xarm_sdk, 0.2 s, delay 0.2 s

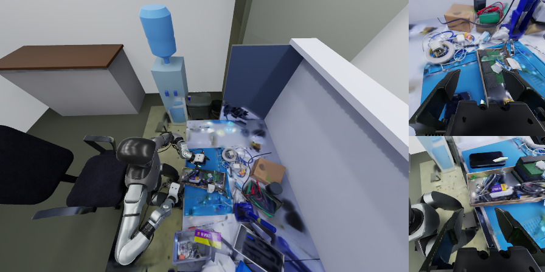R 153 -70 77, 19 72 -67, 95 -30 -5, 56. L 331 59 108, 81 -28 -51, -33 -94 -1, 78. Camera 312 -196 892, 1 53 -85, 100 -1 0
right.set_servo_cartesian([152.7, -69.5, 77.2, -175.9, -47.8, 69.2])
right.set_gripper_position(585)
left.set_servo_cartesian([330.6, 59.1, 108.1, -179.4, -59.5, -19.9])
left.set_gripper_position(809)

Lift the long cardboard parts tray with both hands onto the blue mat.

right.set_servo_cartesian([163.3, -67.8, 84.5, -179.1, -49.7, 71.0])
right.set_gripper_position(597)
left.set_servo_cartesian([330.9, 63.7, 106.3, -179.7, -59.0, -18.8])
left.set_gripper_position(817)
